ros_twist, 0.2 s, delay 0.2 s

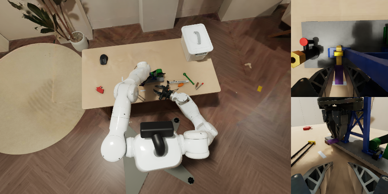R 479 -51 38, 53 80 -28, 83 -56 -1, 34. L 533 52 46, 9 3 -100, 11 -99 -2, 16. Camera -32 48 1280, 33 -1 -94, -5 -100 0

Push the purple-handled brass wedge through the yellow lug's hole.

right_twist: {linear: {x: 0.000, y: 0.000, z: 0.000}, angular: {x: 0.00, y: 0.00, z: 0.00}}
right_gripper: {position: 0.035}
left_twist: {linear: {x: 0.014, y: 0.002, z: 0.001}, angular: {x: 0.00, y: 0.00, z: 0.00}}
left_gripper: {position: 0.000}
